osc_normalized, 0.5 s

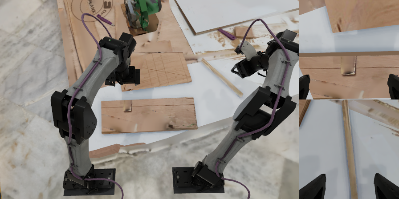R 447 -433 155, 41 23 -88, 54 -84 3, 57. L 384 75 140, 3 0 -100, 1 -100 0, 90. Camera 7 -34 829, 40 0 -92, -2 -100 -1

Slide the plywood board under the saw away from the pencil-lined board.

[0.097, -0.021, -0.306, 0.004, 0.000, 0.053, -0.13, 0.061, -0.194, -0.299, 0.006, 0.094, 0.008, -1.00]
